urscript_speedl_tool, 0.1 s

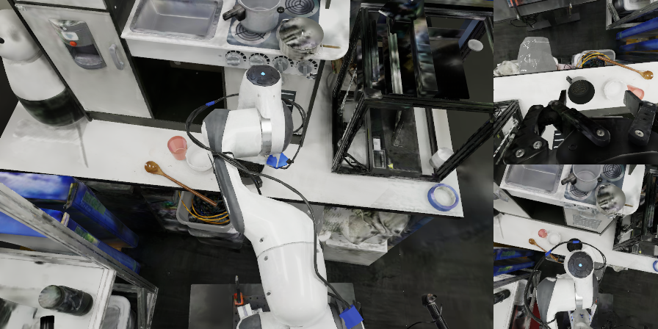R 1 906 495, -9 100 1, -98 -9 20, 88. Camera 1296, 0 89 46, 100 0 0

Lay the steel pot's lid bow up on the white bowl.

speedl(in_tool([-0.141, -0.095, -0.199, 0.00, -0.51, -0.09]), a=5)
rq_move(0)
